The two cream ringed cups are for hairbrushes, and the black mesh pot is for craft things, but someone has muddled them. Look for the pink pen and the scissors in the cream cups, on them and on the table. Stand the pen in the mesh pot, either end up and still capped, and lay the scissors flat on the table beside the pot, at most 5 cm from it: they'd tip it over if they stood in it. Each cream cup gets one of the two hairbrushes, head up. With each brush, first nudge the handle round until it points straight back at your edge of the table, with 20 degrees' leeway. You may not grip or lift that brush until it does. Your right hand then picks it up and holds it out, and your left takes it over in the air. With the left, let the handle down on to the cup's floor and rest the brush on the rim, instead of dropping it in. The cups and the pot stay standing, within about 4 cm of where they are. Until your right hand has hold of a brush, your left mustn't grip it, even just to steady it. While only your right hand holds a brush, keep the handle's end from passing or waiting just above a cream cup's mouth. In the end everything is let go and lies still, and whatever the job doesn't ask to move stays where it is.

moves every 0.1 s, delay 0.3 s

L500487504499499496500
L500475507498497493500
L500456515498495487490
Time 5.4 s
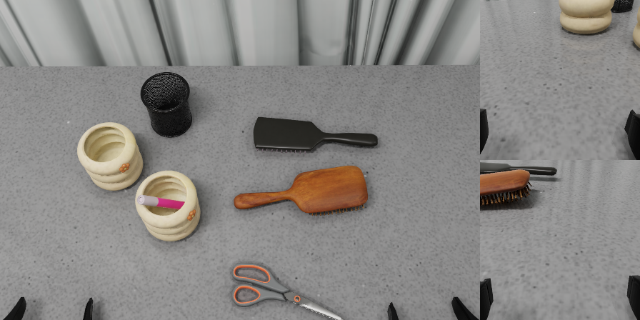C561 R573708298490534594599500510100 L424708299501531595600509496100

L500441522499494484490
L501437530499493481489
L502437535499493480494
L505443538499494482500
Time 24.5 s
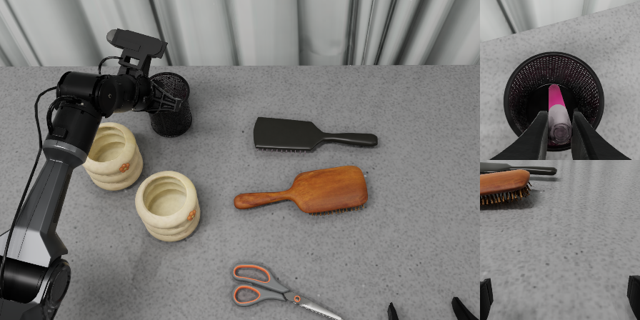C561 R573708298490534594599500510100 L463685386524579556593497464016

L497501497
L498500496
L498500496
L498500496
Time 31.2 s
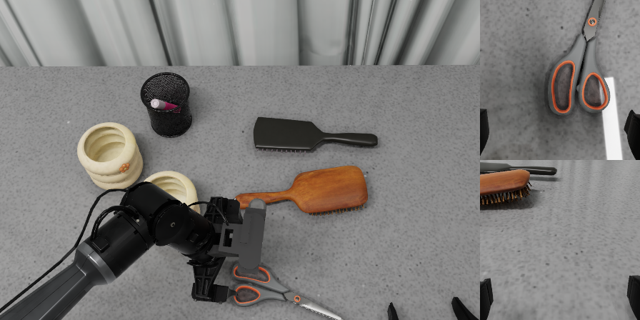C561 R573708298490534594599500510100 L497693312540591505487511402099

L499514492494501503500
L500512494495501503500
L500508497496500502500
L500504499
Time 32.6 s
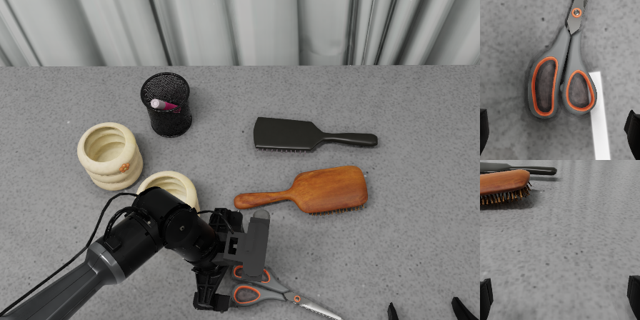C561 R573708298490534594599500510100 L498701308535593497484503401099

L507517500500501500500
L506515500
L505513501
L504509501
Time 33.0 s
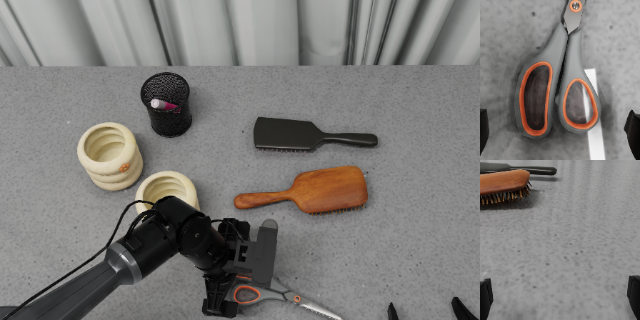C561 R573708298490534594599500510100 L500709307534594495485500401099

L504508501501501500500
L503507500
L503508500
L503508500501501500500
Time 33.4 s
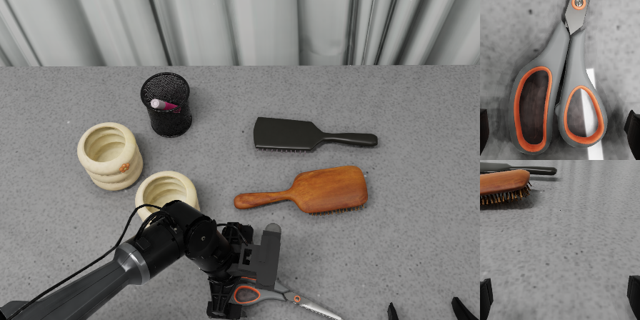C561 R573708298490534594599500510100 L501712307533594494485499401099

L503506501
L502503501
hold
hold
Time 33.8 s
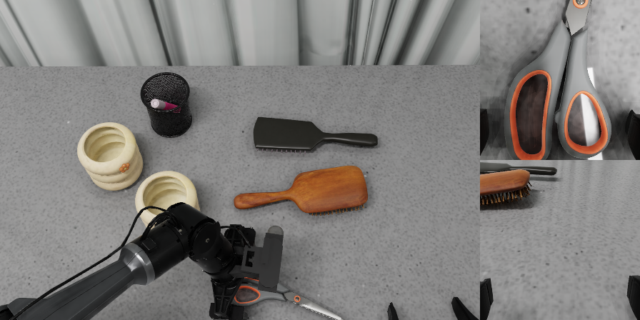C561 R573708298490534594599500510100 L502715307533594493484498401099

hold
hold
hold
hold
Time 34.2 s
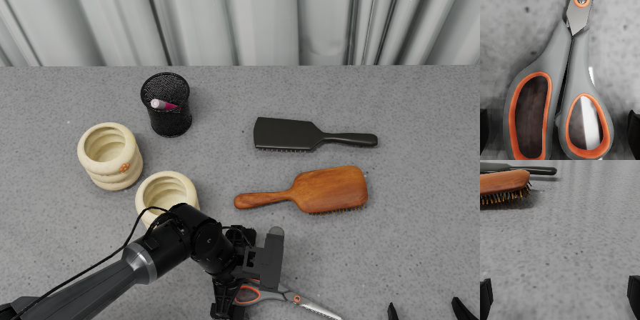C561 R573708298490534594599500510100 L503715307533594494484499401099

hold
hold
L500499500500500500460
L500499500500500500460
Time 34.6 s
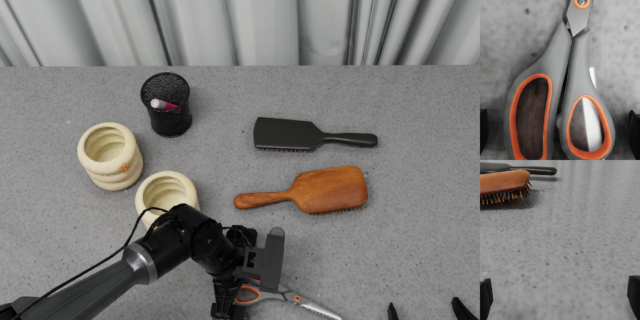C561 R573708298490534594599500510100 L503715307533594494484499401099

L500499500500500500460
L500499500500500500460
L500499500500500500460
L500499500500500500460
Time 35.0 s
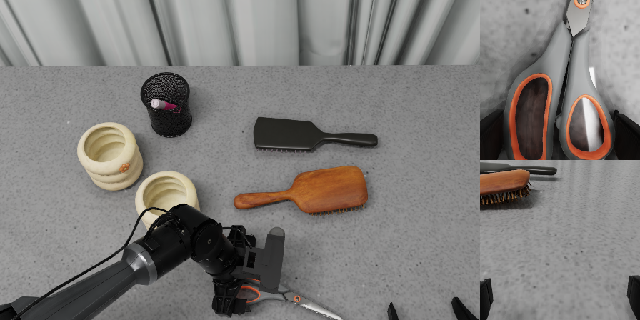C561 R573708298490534594599500510100 L503715307533594494483499401075

L499493500
L499486500
L499472500501500498490
L499460500503499497490
L498455505504495496490
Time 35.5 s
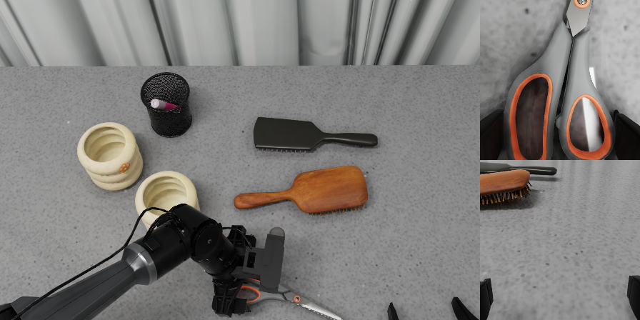C561 R573708298490534594599500510100 L503715307533594493483499401075

L498456510505491497490
L497467521503486499490
L497477530502481501490
L497484537501477501490
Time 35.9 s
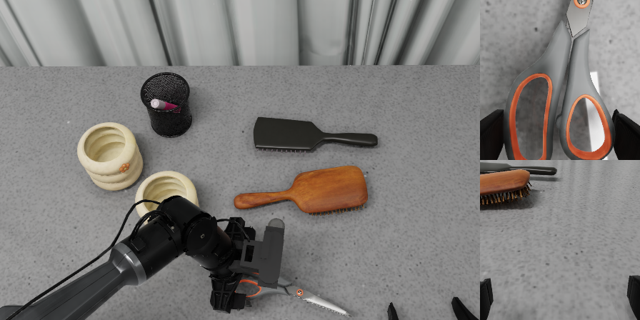C561 R573708298490534594599500510100 L503703308536593498486503401075

L497489542500475502490
L498490544501474501490
L498489545502473500490
L497488545503473499490
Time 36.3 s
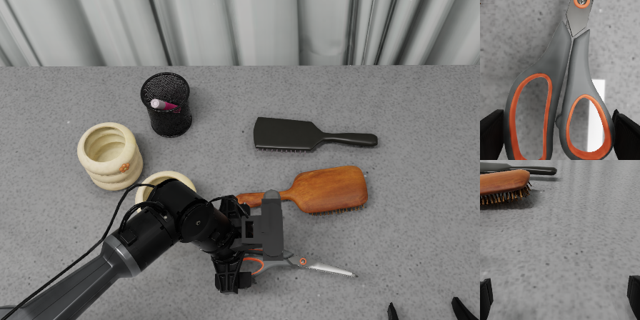C561 R573708298490534594599500510100 L503696317536593507507505400075

L495487545503473498490
L493487545503474497490
L491487546504474497490
L488488546505474497490
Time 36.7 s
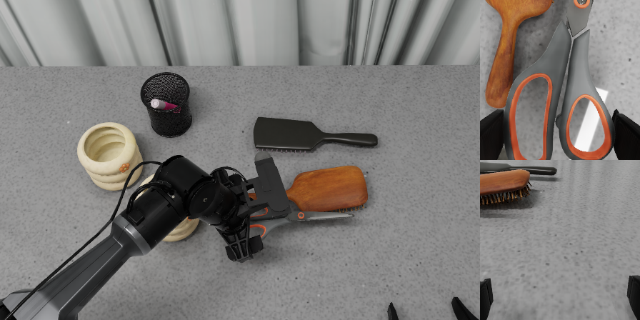C561 R573708298490534594599500510100 L503693329532593517535505406075

L486488546505473497490
L481490546505473497490
L477491547505473497490
L471494546505474498490
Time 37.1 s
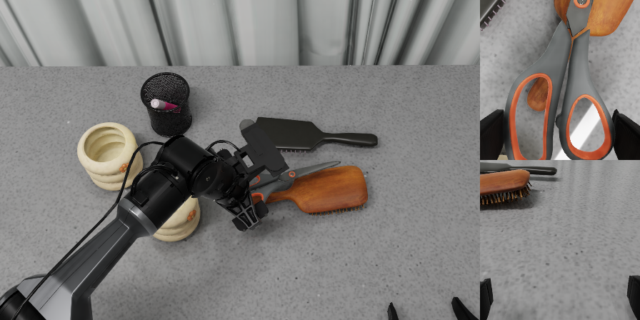C561 R573708298490534594599500510100 L501692341528592526559505419075

L467496545505474499490
L474495534505481499490
L473497530505483500490
L474498528505486500490
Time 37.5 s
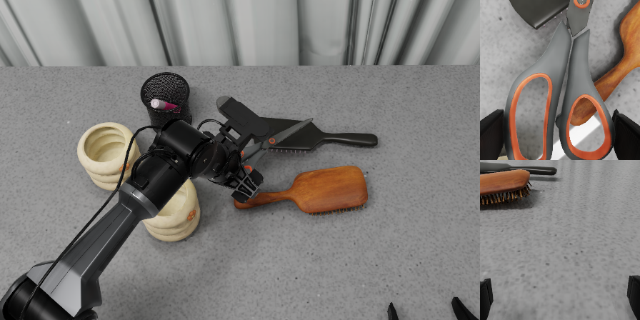C561 R573708298490534594599500510100 L495693353522592533578504438075

L474498528505486500490
L476497527505488500490
L479496524506489500490
L481494522507491500490
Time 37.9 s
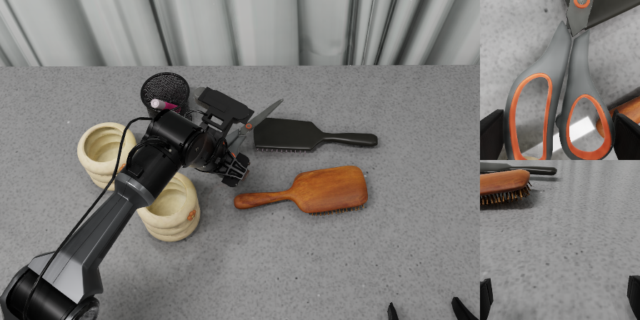C561 R573708298490534594599500510100 L488696358516593533587503451075

L484492520507493500490
L485493518507494501490
L486494516507495501490
L486494516507495501490
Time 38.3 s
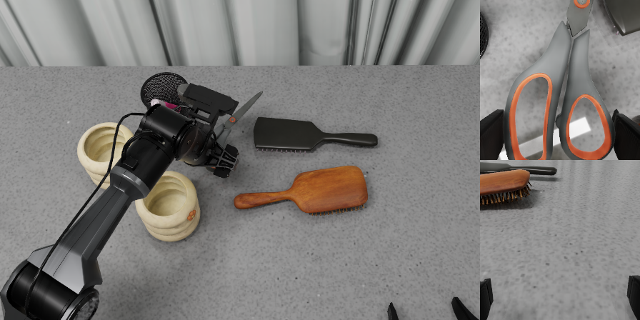C561 R573708298490534594599500510100 L484699362513593534591502459075

L486494516506495501490
L486492516506495501490
L488491515507496501490
L490489514507497501490
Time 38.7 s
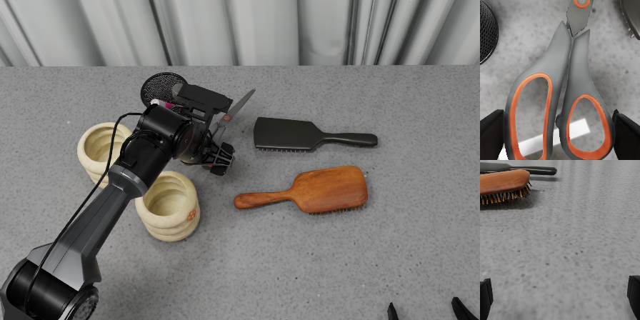C561 R573708298490534594599500510100 L482700363512593534593502462075

L491488513507498501490
L492488512507498501490
L492488512507499501490
L492487512507499501490
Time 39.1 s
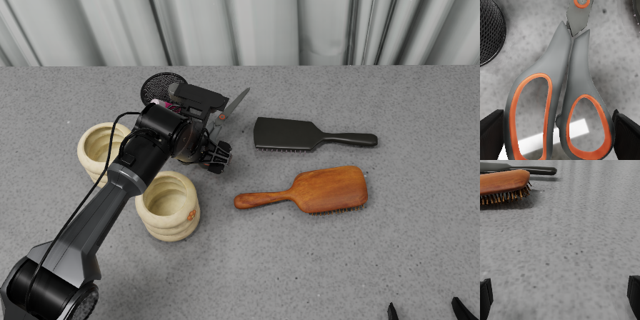C561 R573708298490534594599500510100 L481701364511593534593502464075

L494488510506499501490
L496490506505499500490
L498492504503499499490
L499494501
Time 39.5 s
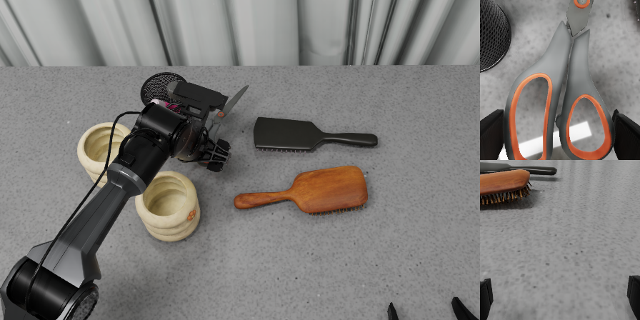C561 R573708298490534594599500510100 L479701366509592537593505465075

L500497500
L501498499
hold
hold
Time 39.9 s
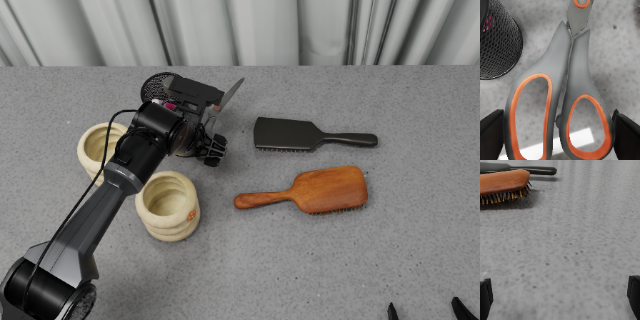C561 R573708298490534594599500510100 L478699368509591539594505466075

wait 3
L502503503500496498490
L503506506499492496490
L504513510498488495490
L505521514497487495490
L502529513496490497490
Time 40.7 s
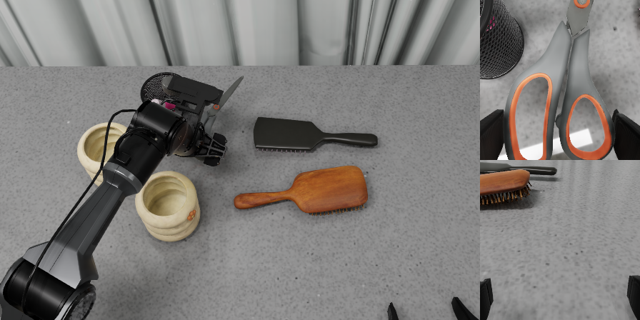C561 R573708298490534594599500510100 L479698368510591540595503469075

L500531510495494499490
L498527508496497501490
L498522506497498501490
L498517505498498501490
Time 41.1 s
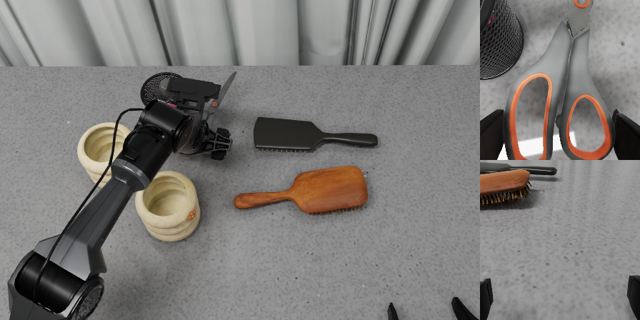C561 R573708298490534594599500510100 L480705371509592538598499480075

L498515504
L497514503498499501490
L497515503497500501490
L497517502497500502490
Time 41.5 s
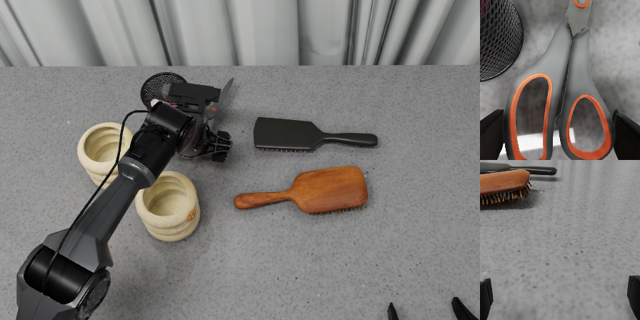C561 R573708298490534594599500510100 L480709372508593536598499483075

L497516502497500502490
L497511501
L498507501
L498505501
